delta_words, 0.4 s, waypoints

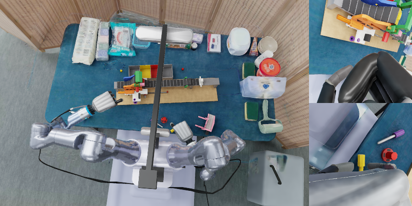R 120 1273 219, -38 92 13, -50 -32 80, 28, tips -12 99 118, -23 129 134, -28 81 85, -45 82 78, -63 85 73. L -192 1125 344, 59 78 20, 73 -62 28, 30, tips -4 91 121, 14 122 147, 16 84 79, 34 89 74, 51 87 66. Camera 1304, 0 96 29, 100 0 0

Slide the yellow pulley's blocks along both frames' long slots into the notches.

R left 6 down 11 away 2 tipaway 0 open 6t500500499i500499500 L open 6i500500500m500500500
